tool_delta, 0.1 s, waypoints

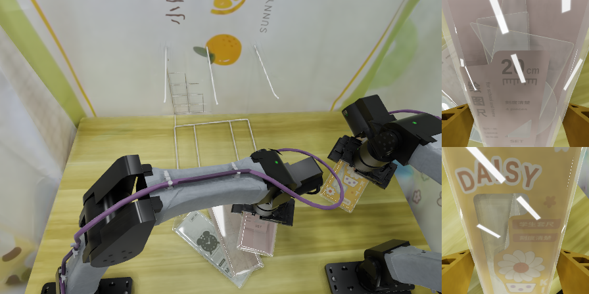R 353 561 331, 24 92 32, 81 0 -59, 83. L 119 626 237, 8 98 16, 97 -4 -23, 85. Camera 709, 2 83 56, 100 -3 0

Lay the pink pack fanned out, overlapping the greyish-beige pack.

R500500500500499499482 L466484509506473496480
